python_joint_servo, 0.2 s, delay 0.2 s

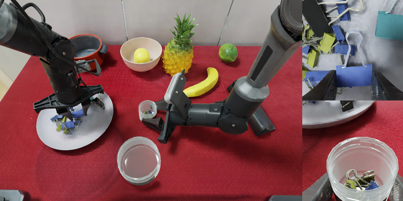R joints 29 131 -34 -41 -64 -3, 266 -8 26, 30 85 -44, 94 -34 -1, 51. L joints -25 109 -51 6 40 -60, 257 199 38, -3 11 -99, 47 -87 -11, 32. Camera -2 -22 458, 59 2 -81, 2 -100 -1
right.servo_j([0.506, 2.280, -0.592, -0.722, -1.121, -0.049])
right.gripper.move(0.051)
left.servo_j([-0.429, 1.910, -0.884, 0.109, 0.694, -1.040])
left.gripper.move(0.032)

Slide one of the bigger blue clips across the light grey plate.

right.gripper.move(0.047)
left.servo_j([-0.526, 1.905, -0.926, 0.095, 0.734, -1.120])
left.gripper.move(0.026)
